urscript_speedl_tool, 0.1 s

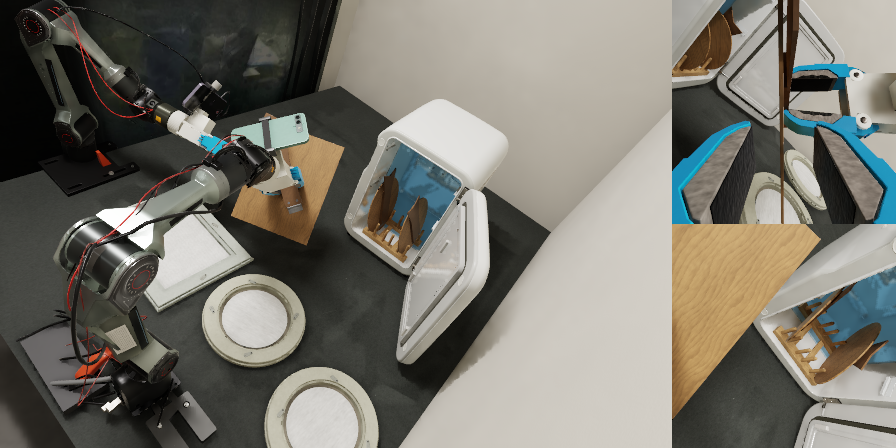R 52 622 726, 32 69 65, 84 -52 15, 38. L -50 630 782, 90 1 -44, -30 -71 -64, 39. Camera 863, 19 69 70, 96 -27 0

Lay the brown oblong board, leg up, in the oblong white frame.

speedl(in_tool([0.000, 0.000, 0.000, 0.00, 0.00, 0.00]), a=5) # right
rq_move(222) # right
speedl(in_tool([0.032, -0.005, -0.068, 0.04, 0.08, -0.08]), a=5) # left
rq_move(190) # left
